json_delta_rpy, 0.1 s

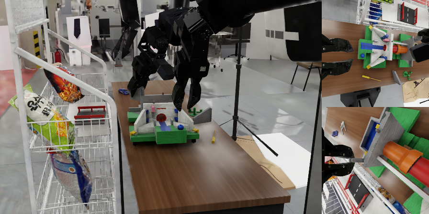R 533 -216 109, 28 -43 -86, 87 50 3, 9. L 438 151 162, -1 -42 -91, -100 2 0, 19. Camera 698 1046 438, -20 -94 -29, -98 21 0

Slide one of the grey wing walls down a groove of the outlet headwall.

{"right": {"position": {"x": 0.1, "y": -0.2, "z": -0.3}, "grip": 0.00}}
